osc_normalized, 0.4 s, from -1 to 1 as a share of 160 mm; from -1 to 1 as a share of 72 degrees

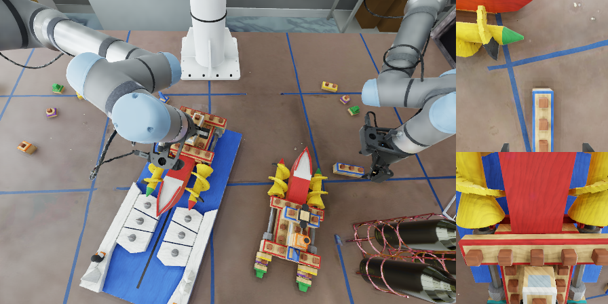R 467 -53 162, -46 18 -87, -35 -94 -1, 32. L 569 506 74, 0 0 -100, -97 22 0, 87. Camera 795 8 705, -42 7 -91, 6 100 5

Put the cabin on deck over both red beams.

[0.002, -0.002, -0.022, 0.000, 0.000, 0.000, 1.00, 0.000, 0.000, 0.000, 0.000, 0.000, 0.000, -1.00]
